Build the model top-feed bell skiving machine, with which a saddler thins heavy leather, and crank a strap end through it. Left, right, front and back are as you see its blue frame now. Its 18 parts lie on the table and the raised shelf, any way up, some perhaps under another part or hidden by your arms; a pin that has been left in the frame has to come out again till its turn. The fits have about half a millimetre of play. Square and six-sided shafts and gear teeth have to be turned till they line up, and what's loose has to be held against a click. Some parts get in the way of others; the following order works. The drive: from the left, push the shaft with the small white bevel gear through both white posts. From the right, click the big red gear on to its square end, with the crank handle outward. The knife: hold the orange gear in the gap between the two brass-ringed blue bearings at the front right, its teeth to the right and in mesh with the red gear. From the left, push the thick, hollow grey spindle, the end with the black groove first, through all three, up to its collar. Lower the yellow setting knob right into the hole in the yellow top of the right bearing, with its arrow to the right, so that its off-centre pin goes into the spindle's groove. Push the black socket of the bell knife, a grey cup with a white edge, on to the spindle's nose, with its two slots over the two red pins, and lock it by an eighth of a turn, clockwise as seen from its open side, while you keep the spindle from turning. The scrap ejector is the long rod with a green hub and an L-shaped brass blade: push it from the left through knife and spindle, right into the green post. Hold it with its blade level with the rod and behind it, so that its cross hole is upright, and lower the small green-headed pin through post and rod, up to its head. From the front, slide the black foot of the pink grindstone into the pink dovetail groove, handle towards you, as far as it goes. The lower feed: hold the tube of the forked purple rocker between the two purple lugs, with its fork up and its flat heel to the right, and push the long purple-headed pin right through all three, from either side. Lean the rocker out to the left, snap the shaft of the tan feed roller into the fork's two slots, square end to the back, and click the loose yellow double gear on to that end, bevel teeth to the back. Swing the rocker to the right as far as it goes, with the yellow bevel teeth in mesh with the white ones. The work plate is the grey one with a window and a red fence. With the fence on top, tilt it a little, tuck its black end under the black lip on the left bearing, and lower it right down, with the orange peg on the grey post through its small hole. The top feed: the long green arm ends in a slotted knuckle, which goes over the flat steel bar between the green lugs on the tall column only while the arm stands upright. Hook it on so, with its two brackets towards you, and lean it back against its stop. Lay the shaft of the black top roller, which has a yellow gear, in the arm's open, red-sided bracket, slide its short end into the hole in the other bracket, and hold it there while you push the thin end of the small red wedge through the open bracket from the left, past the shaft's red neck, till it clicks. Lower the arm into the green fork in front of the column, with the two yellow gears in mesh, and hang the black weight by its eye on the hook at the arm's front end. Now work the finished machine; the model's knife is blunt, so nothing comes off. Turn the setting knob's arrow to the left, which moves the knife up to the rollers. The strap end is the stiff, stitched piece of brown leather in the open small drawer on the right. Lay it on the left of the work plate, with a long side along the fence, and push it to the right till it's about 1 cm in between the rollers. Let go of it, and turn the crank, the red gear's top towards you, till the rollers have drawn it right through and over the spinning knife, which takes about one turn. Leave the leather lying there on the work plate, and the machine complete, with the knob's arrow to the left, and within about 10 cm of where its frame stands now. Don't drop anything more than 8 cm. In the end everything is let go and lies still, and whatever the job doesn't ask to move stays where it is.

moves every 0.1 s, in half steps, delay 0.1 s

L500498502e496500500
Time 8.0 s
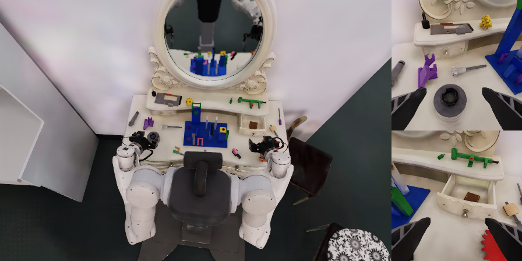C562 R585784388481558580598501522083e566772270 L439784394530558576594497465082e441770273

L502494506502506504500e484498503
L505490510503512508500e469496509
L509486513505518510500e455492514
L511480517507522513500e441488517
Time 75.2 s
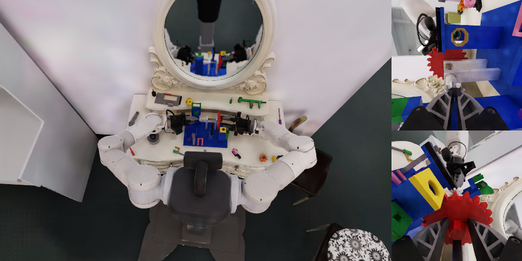C562 R538783416405513529503413549029e611719341 L506783420597516518484599498000e408735349

R520498498
R518498499
R520498498
R520498498
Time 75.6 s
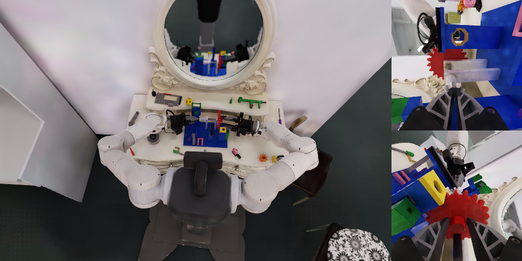C562 R541782415405513529503413549029e612719340 L506783420597516518484599498000e408735349

R518498499
R518498499
R516498501
R516498501e498492504
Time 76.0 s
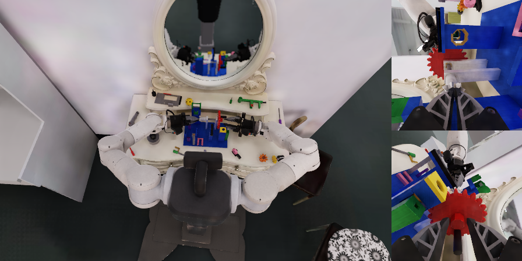C562 R543782415405513529503413549029e613719339 L506783420597516518484599498000e408735349

R514498501e498492504
R512502497
R512502497
R514500499
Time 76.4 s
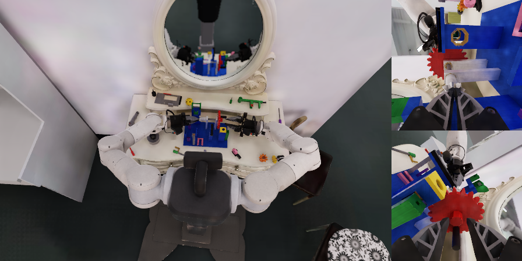C562 R545782414405513529503413549029e613717339 L506783420597516518484599498000e408735349

R514500499e493482515
R514502497e490478519
R512504497
R514504499
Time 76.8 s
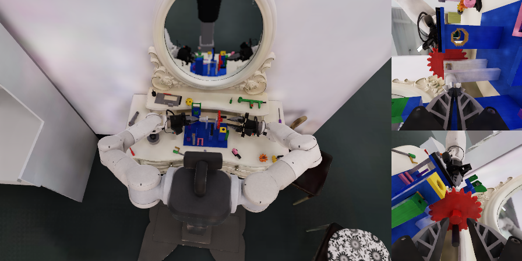C562 R547781414405513529503413549029e612714341 L506783420597516518484599498000e408735349

R512500499
R508502499e491488513
R504502500e491492511
R502504500
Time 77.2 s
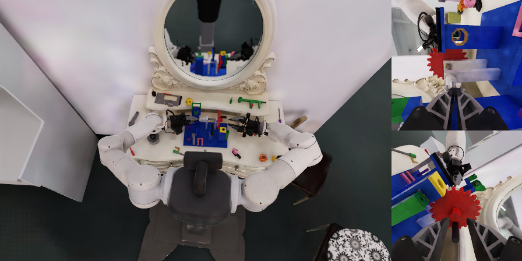C562 R548781414405512529504413549029e612713342 L506783420597516518484599498000e408735349

R504502500
hold
hold
R502502502
R502502502
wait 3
L494500500
L490500501
L486502501
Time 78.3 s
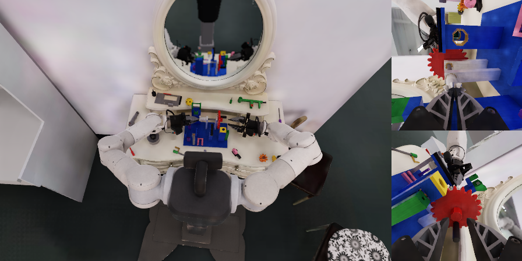C562 R549781414405513529503413549029e611712343 L506783419597516517485599498000e408735349

L482504503
L480506506
L480506506
L482506505
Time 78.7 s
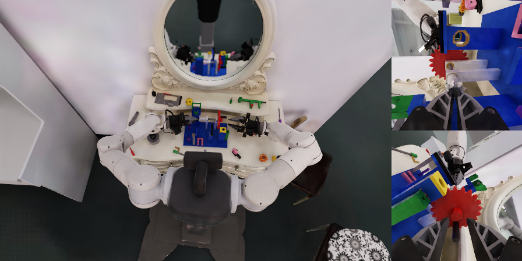C562 R549781414405513529503413549029e611712343 L504783419597515517485599498000e408735348

L486506505
L488506505
L490506503
L490506505
L492506505
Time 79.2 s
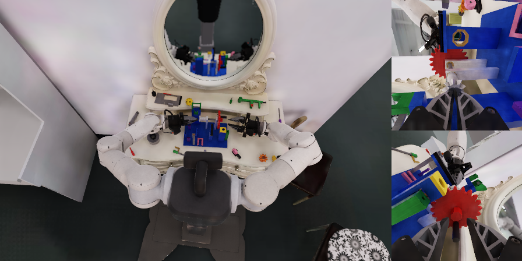C562 R549781414405513529503413549029e611712343 L503783419597515517485599498000e407734348

L492504503
L492504503
L492506505
L492506505
L492506505
L492504505
L492504503
L492504503
L492506505
L492506505
L492506505
L492504505
L492504505
L492506503
L492506505
L492504505
L492504503
L494504502
L492506505
L492506505
L492506505
L492504505
L494506502e500498500
L494508500502502506500e500492504
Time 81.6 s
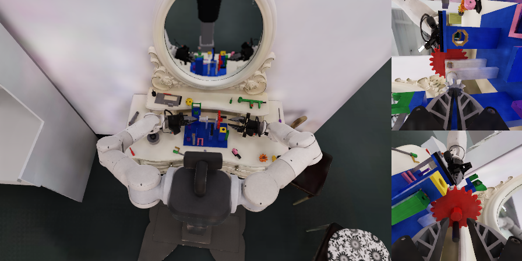C562 R549781414405513529503413549029e611712343 L503783419597516517485599498000e407734349

L494510500505506512500e501482510
L494512500509508517500e501474516
L488516499510510521500e502464520
L482518499512512525500e502458522
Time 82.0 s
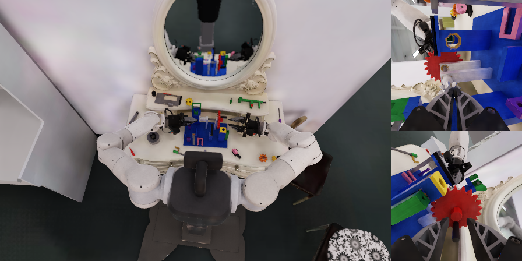C562 R549781414405513529503413549029e611712343 L503785418596525512475597504000e408729351

L472520502514514529500e504450522
L458520505517514535500e504442522
L443520513517514539500e501436518
L425518518519514541500e503430516
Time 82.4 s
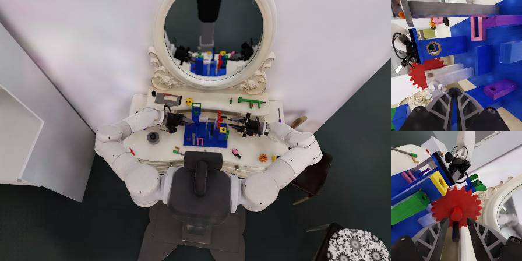C562 R549781414405513529503413549029e611712343 L496789418589545505455587518000e408718355

L408516524519512541500e503426510
L388506531520508543500e500422504
L373496537520504545500e500418496
L359486538520502547500e499418490
